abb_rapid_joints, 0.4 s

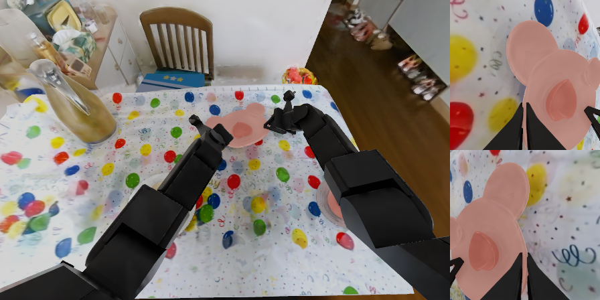R joints -31 9 16 -47 -50 9 54, 663 -128 25, 36 56 -75, 9 -82 -57, 5. L joints 18 1 -29 74 62 46 -20, 606 36 26, 63 -21 -75, 44 -70 57, 3. Torso joints 39. Base. Camera 219 23 607, 51 0 -86, 1 -100 0
T_ROB_R: MoveAbsJ [-31.1,9.3,16.0,-46.9,-50.1,8.7,54.3], vmax, fine, tool0;
T_ROB_R: g_MoveTo 4.6;
T_ROB_L: MoveAbsJ [17.9,0.9,-29.3,73.8,62.4,45.6,-20.0], vmax, fine, tool0;
T_ROB_L: g_MoveTo 2.8;
Set_torso [39.1];
Set_base [0.0,0.0,0.0];

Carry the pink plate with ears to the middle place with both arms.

T_ROB_R: MoveAbsJ [-30.2,9.5,16.0,-52.2,-50.1,4.3,58.7], vmax, fine, tool0;
T_ROB_R: g_MoveTo 0.0;
T_ROB_L: MoveAbsJ [18.1,0.9,-29.5,77.8,61.4,51.5,-23.0], vmax, fine, tool0;
T_ROB_L: g_MoveTo 0.0;
